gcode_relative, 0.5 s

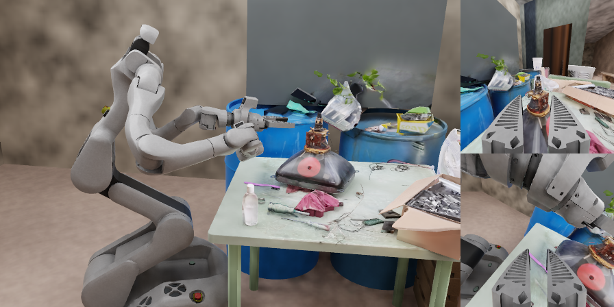R 383 -89 169, 19 84 -52, 93 2 37, 45. L 556 -17 278, 99 8 -13, 8 -100 0, 75. Base. Camera 39 -1834 827, 14 93 -34, 99 -15 0

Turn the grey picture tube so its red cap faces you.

T1 G91 G1 X0.0 Y0.0 Z0.0 A0.0 B0.0 C0.0 S45.4
T2 G91 G1 X0.0 Y0.0 Z0.0 A0.0 B0.0 C0.0 S75.9
M100 (base) 19.0 -2.3 0.6
